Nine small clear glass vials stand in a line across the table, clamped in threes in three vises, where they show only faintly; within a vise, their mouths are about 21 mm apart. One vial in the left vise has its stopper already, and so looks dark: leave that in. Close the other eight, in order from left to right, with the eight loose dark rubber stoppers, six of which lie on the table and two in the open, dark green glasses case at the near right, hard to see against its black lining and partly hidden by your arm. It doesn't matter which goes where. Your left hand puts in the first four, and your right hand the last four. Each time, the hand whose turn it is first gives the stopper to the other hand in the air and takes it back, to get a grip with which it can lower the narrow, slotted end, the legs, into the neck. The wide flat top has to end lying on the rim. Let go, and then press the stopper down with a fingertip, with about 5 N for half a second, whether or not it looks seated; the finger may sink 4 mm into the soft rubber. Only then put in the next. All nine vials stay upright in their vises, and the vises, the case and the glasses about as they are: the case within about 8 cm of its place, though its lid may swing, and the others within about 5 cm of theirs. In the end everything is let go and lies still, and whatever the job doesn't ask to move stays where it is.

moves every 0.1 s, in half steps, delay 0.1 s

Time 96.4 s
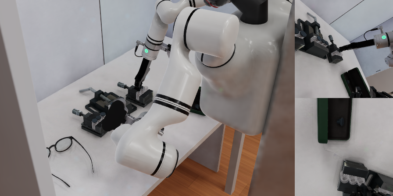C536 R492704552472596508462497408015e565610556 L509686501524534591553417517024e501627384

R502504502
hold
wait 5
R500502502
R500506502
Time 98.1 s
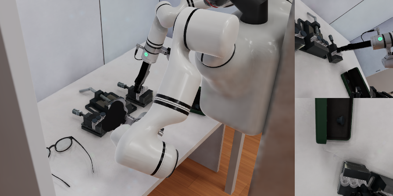C536 R492707552472596509462497408015e565613554 L509687501524534591553417517024e501627383

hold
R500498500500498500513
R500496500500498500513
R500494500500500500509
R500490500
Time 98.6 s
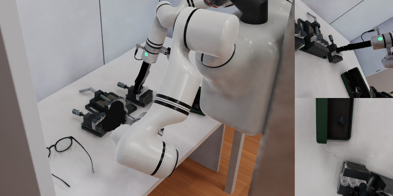C536 R492707552472596508462497407026e565613555 L509687501524534591553417517024e501627383

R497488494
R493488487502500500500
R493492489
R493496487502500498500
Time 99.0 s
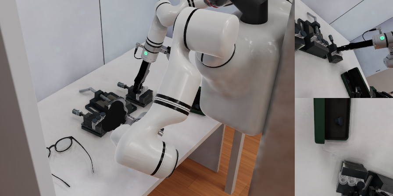C536 R491705551472596509462497408027e565612554 L509687501524534591553417517024e501627383

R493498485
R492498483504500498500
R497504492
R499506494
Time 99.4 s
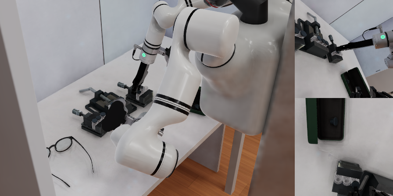C536 R490705548473596511461499408027e562612553 L509687501524534591553417517024e501627383

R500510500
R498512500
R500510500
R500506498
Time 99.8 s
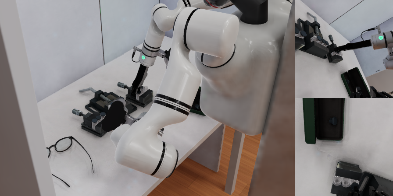C536 R490707548473596512461500408027e562613552 L509687501524534591553417517024e501627383

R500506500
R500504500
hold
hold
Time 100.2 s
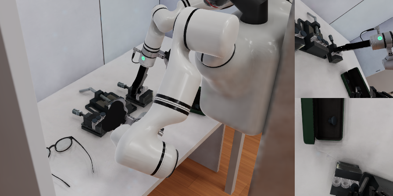C536 R490707548473596511461500408027e562613551 L509687501524534591553417517024e501627383

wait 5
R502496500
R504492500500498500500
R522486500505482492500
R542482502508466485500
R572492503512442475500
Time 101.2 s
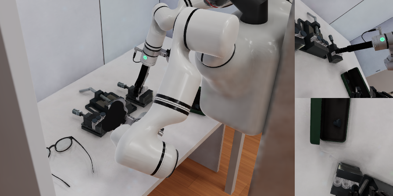C536 R493706547476596511470503405027e562612553 L509687501524534591553417517024e501627383

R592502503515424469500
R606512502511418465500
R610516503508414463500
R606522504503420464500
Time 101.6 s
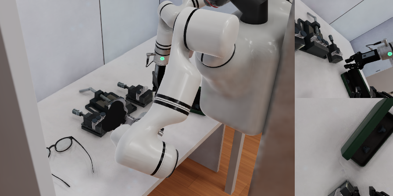C536 R512707547492599510530512405027e565607557 L509687501524534591553417517024e501627383

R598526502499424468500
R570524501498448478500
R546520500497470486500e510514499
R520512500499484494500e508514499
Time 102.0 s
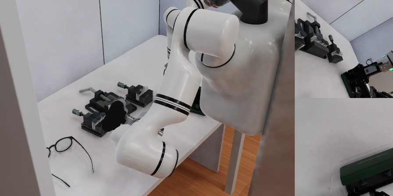C536 R530712547507599511572502431027e566607559 L509687501524534591553417517024e501627383

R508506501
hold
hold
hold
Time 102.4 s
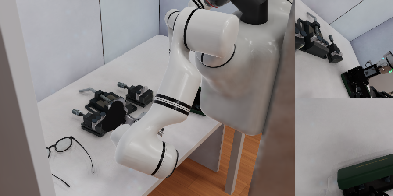C536 R532713547509599511575500434027e568608559 L509687501524534591553417517024e501627383

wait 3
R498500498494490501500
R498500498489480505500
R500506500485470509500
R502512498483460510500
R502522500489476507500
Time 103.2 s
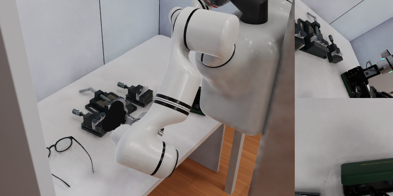C536 R531714546503600503587499450027e572608561 L509687501524534591553417517024e501627383

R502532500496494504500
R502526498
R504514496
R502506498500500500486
